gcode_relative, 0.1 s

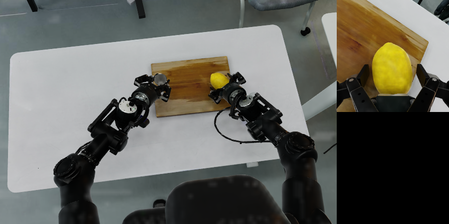R 547 -216 48, 68 16 -72, 47 -84 26, 86. L 541 22 152, 65 -49 -58, 60 80 0, 47. Camera 98 48 1206, 29 -3 -96, -11 -99 0

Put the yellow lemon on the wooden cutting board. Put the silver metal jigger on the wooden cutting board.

T1 G91 G1 X-7.3 Y-1.4 Z10.6 A0.4 B-0.1 C-0.3 S87.2
T2 G91 G1 X0.4 Y-4.7 Z-8.7 A0.1 B0.1 C-0.2 S35.4
